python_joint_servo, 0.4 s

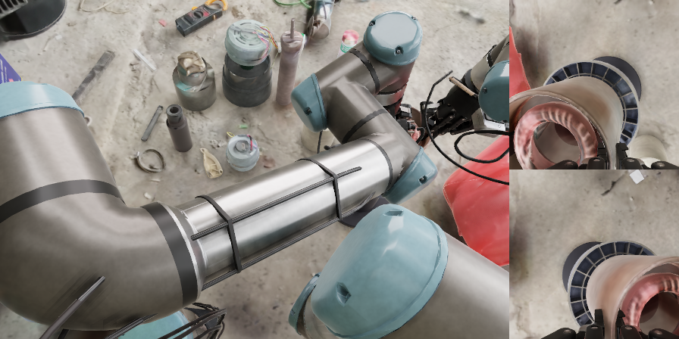R joints 58 -95 108 -97 -81 -32, 449 -277 359, 0 19 -98, 0 98 19, 12. L joints 37 -86 105 -124 -89 -54, 449 -159 362, 17 -19 -97, 0 98 -19, 11. Camera -12 57 1034, 45 3 -89, 10 -100 2
right.servo_j([1.020, -1.651, 1.884, -1.699, -1.406, -0.558])
right.gripper.move(0.012)
left.servo_j([0.641, -1.505, 1.835, -2.163, -1.550, -0.941])
left.gripper.move(0.011)

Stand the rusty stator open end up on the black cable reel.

right.servo_j([1.021, -1.649, 1.880, -1.702, -1.412, -0.556])
right.gripper.move(0.034)
left.servo_j([0.637, -1.502, 1.836, -2.160, -1.544, -0.943])
left.gripper.move(0.034)
